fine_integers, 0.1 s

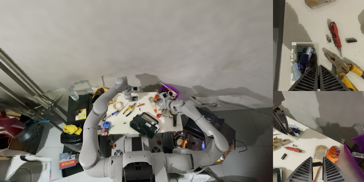R 546 -196 116, 57 35 -74, 53 -85 0, 25. L 611 25 25, 0 -17 -98, -100 0 0, 1. Camera -82 -3 1302, 53 -2 -85, -6 -100 -2
54585,-19626,11610,-26591,-7555,-10215,2483,61111,2502,2517,21336,-21239,1849,149

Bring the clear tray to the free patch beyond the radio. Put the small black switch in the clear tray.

54550,-19672,11560,-26605,-7552,-10213,1897,61239,2484,2725,21317,-21298,1927,0
